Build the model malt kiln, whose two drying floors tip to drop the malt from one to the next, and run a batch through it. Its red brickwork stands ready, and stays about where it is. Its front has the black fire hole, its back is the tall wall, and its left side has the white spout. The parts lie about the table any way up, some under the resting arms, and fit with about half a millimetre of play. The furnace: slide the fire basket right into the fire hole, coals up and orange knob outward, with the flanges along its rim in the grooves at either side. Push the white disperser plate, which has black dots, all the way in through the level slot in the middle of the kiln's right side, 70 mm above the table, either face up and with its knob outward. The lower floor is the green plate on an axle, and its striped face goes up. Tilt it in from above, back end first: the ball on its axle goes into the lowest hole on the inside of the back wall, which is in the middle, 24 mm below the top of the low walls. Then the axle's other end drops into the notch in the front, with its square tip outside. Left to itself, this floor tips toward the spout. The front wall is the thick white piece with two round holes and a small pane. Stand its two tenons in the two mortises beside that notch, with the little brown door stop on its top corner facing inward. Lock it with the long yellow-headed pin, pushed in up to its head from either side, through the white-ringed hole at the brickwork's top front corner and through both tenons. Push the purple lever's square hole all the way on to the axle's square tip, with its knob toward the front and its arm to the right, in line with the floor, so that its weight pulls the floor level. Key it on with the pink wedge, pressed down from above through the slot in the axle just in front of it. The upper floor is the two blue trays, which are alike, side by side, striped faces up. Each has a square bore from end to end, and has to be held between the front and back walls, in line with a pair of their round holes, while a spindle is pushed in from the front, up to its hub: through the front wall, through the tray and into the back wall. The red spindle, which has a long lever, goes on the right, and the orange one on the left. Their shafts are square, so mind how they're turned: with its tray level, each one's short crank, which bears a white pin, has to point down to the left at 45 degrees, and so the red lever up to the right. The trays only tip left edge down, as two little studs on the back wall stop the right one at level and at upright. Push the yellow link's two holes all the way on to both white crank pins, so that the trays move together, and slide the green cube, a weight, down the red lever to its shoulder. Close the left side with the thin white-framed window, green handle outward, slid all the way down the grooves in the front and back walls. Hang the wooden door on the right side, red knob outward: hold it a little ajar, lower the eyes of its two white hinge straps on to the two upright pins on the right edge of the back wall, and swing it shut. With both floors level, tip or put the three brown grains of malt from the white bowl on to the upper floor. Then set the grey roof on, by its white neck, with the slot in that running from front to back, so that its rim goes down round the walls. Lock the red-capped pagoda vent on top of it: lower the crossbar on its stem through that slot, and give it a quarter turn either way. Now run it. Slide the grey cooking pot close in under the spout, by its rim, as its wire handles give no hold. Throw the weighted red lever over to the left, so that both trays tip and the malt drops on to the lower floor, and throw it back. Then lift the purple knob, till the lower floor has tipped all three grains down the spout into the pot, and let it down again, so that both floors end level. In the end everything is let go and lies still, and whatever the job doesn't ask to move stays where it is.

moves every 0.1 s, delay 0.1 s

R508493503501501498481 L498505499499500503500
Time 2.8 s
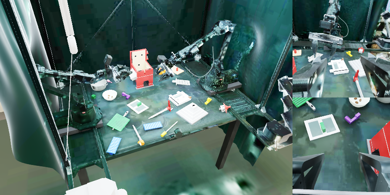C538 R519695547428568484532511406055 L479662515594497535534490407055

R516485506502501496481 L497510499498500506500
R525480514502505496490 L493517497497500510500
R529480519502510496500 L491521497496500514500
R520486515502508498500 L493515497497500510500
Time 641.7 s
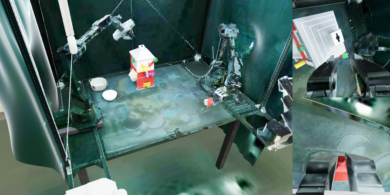C538 R598703488469595497576526560009 L480639578559568544575434500020

R466488494495517505492 L499499501502504497500
R472491495496513504492 L498500501502503497500
R470491497497514504492 L498499502502502497500
R466488497496517505492 L498499502502503497500
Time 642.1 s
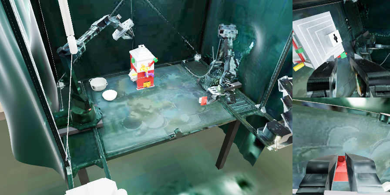C538 R590699486465594498583532546009 L480638578563565543573432495020

R472490498496514504492 L498500502501503497500
R468490501496515504492 L497501501501503497500
R465488500495517505492 L498502501502504497500
R471490501496514504492 L499502501501503498500
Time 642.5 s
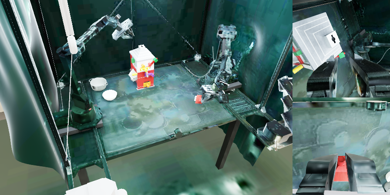C538 R580695485460592500588538528009 L480638579567561542571430490020

R468489503496515505492 L499501501501503497500
R465487503495517506492 L498502501501504496500
R471490503497513505492 L498502501501503497500
R468488505496514505492 L497501502501502497500
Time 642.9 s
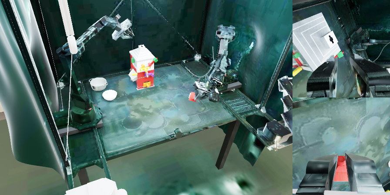C538 R570692486456590503589543511009 L480638579571558540568428485020

R465487506495517506492 L498500502502503496500
R471489506496514505492 L498501502502502497500
R468488509496515505492 L498502502502503497500
R466486509495517506492 L499502500502504497500
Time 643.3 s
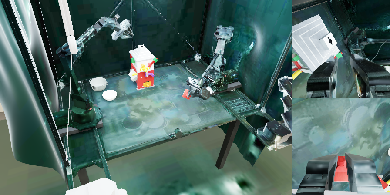C538 R561688487453588506588548494009 L479638580574555539565426480020

R471489508496514505492 L498502501501503497500
R469487511496514506492 L498502501501503497500
R466486512495516507492 L498502501501504497500
R472488510496514505492 L499503501500503497500
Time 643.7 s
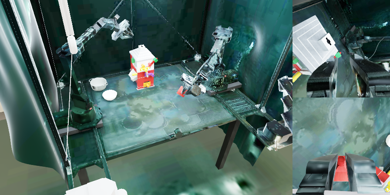C538 R551684490449585510582552476009 L479637580578551537561425475020

R470487514496515506492 L499503502501503497500
R467485515495517507492 L498503502501504496500
R473487513496513506492 L498505503500503497500
R471486517496514506492 L498507503500503497500
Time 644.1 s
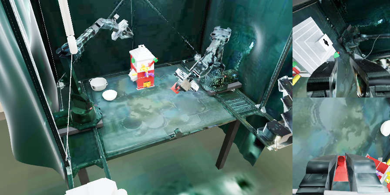C538 R541680494447583515574555460009 L478637580581547535557424470020

R469484518495517507492 L500510502500504497500
R474487515496514507492 L501511502499503498500
R472486519496514507492 L500511503499503497500
R470484521495516508492 L500511503500504497500
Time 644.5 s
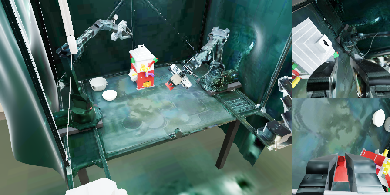C538 R533676499444581520563557447009 L478638580584544533554423466020

R474486518496513507492 L499511503500503497500
R473486521496515507492 L498510503500503497500
R472483523495517508492 L499509503500504496500
R477486520496514507492 L499508503500503497500
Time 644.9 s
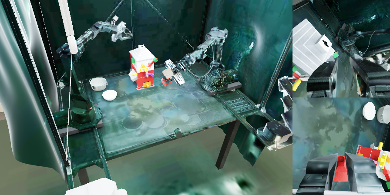C538 R524672505443578526548557434009 L478639581587540530549423461020

R475485523496514508492 L499512503499503497500
R474483526495516509492 L500515503500504497500
R478486521497513507492 L500514503499503497500
R477485525497514508492 L499513503499503497500
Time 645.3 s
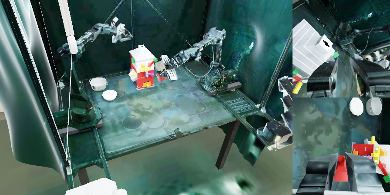C538 R517668512442575531533557424009 L478642581589537527546422457020

R476482528496516509492 L499514503500503496500
R480485524496514508492 L499513503499502497500
R480484528496515508492 L498512503499502497500
R478482530496516510492 L498514503500503496500
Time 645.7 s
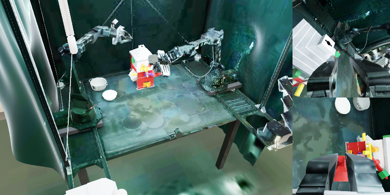C538 R510664519442573537516555418009 L477644582591534525542422454020

R482485526497513508492 L499511503500502496500
R482484529497514509492 L498512503499502497500
R481482532496516510492 L500512501499502497500
R484485527497513508492 L500511501
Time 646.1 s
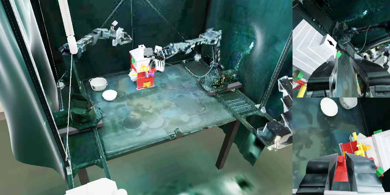C538 R504660528443569543498551414009 L477647582592530523538422451020

R484484531497514509492 L499511501499502498500
R484482534497516510492 L499512502500503498500
R487485528498513509492 L499511502
R487484532497515509492 L499511502499501497500
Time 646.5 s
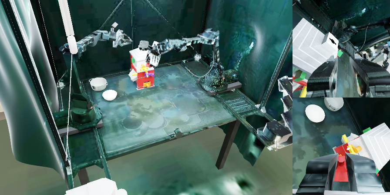C538 R500656537445567550480547414009 L477649582593529521536422448020

R486482535497516511492 L499511502499502497500
R489484529498513509492 L498510502499501497500
R490484533498514509492 L498507502
R490482536497516511492 L499505501
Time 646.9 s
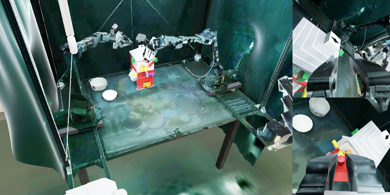C538 R496652546447564556463542417009 L477651583594527521534422447020

R491484531498514510492 L500504501
R492484535499514510492 L499505501
R492482537498516511492 L500504501
R494484531498513509492 L500503500
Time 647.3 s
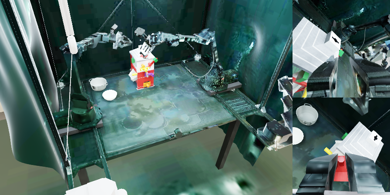C538 R493648556450561562446534423009 L477652583594526520533421448020

R495484535498514510492 L500502500
R495483538498516512492
R497485531499513509492
R498484534500514510492
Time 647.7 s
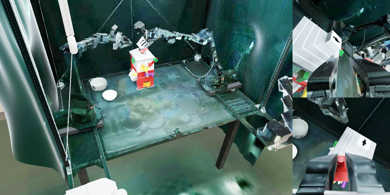C538 R491644566455559567432526432009 L477652583594526520533421448020

R499483538499516512492
R499485531499513510492
R501484536500514510492
R502483537500515511492
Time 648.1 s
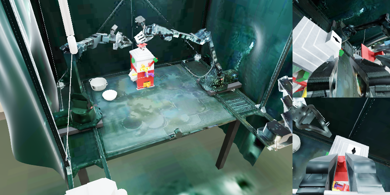C538 R491640576459556572420517442009 L477652583594526520533421448020

R502485531500513510492
R503487530500512509492
R503488527500511509492
R503489526500510508492
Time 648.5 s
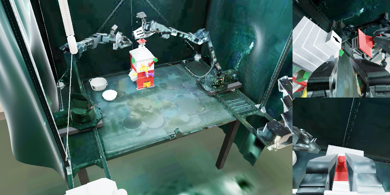C538 R491637585464554576412508453009 L477652583594526520533421448020

R503490524501509507492
R503491518501507506492
R502496513501505504492
R502500509501504503492
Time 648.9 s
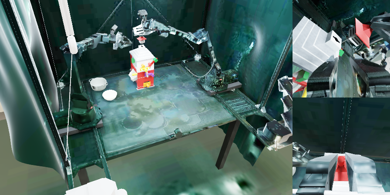C538 R492636590467553578409503460009 L477652583594526520533421448020

R502502510502503503492
R502505510502503502492
R503502511502503503492
R505498511501503504492
